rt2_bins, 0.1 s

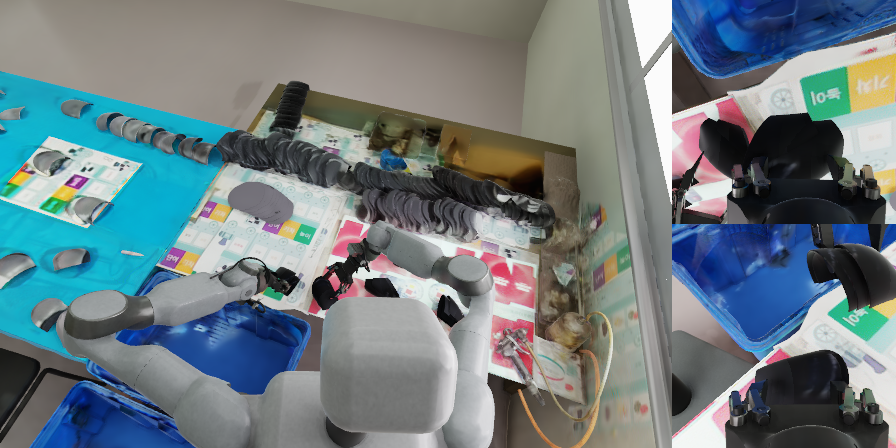R 485 56 63, -30 57 -76, 88 47 0, 66. L 487 205 133, 41 -29 -86, 59 81 1, 66. Camera -88 24 1332, 56 0 -83, 2 -100 1

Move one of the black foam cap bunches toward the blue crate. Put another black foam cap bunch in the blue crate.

0 128 128 128 128 128 128 180 117 130 128 127 129 131 180
